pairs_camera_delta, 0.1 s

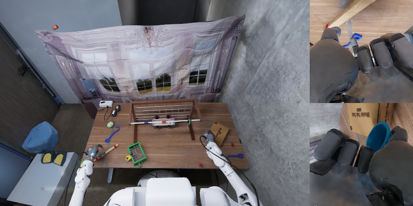R 473 320 1299, 64 35 69, 11 84 -53, 59, tips -58 -135 232, -57 -212 233, -17 -147 130, 6 -146 128, 25 -145 122. L -452 418 1311, 23 47 85, -63 -60 50, 29, tips -79 146 218, -79 184 219, -37 148 124, -17 150 124, 3 154 118. Camera 1346, -3 -63 -77

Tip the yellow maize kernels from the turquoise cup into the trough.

R: position x=+34 y=-9 z=+11 rotation rx=-3.0 ry=+5.1 rz=-3.4 grip=-43 thumb thumb_x=+0 thumb_y=+0 thumb_z=+0 index index_x=+0 index_y=+0 index_z=+0 | L: position x=+0 y=+0 z=+0 rotation rx=+0.0 ry=-0.1 rz=+0.0 grip=+2 thumb thumb_x=+0 thumb_y=+0 thumb_z=+0 index index_x=+0 index_y=+0 index_z=+0 ring ring_x=+0 ring_y=+0 ring_z=+0
